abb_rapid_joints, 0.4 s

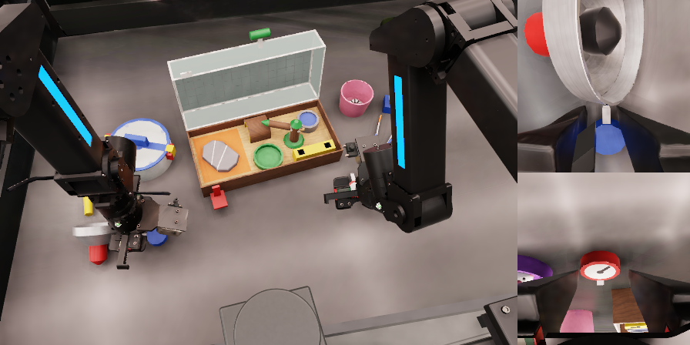R joints 5 176 51 70 4 10, 323 -236 17, 56 -3 -83, 9 100 2, 51. L joints -10 162 74 -2 -1 95, 324 200 15, -2 2 -100, 97 -24 -3, 30. Camera 32 38 713, 47 -11 -88, -24 -97 0
T_ROB_R: MoveAbsJ [5.0,175.8,51.1,69.5,4.2,9.9], vmax, fine, tool0;
T_ROB_R: g_MoveTo 51.2;
T_ROB_L: MoveAbsJ [-9.6,162.1,74.0,-1.5,-1.3,94.8], vmax, fine, tool0;
T_ROB_L: g_MoveTo 29.5;

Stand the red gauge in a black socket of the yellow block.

T_ROB_R: MoveAbsJ [5.0,176.2,51.1,69.1,4.4,10.2], vmax, fine, tool0;
T_ROB_R: g_MoveTo 51.8;
T_ROB_L: MoveAbsJ [-9.6,162.1,74.2,-1.5,-1.3,94.9], vmax, fine, tool0;
T_ROB_L: g_MoveTo 0.0;
